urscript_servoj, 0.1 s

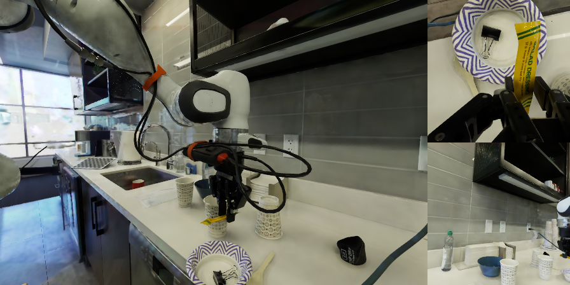R joints -37 -4 13 -132 2 126 -13, 450 -197 129, -3 2 -100, 20 98 2, 25. Camera 118 -462 346, 73 68 -8, 68 -73 0
servoj([-0.6512, -0.0765, 0.2343, -2.3051, 0.0300, 2.1996, -0.2228])
rq_move(177)

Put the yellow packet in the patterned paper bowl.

servoj([-0.6729, -0.0882, 0.2199, -2.4432, 0.0216, 2.3591, -0.1063])
rq_move(180)
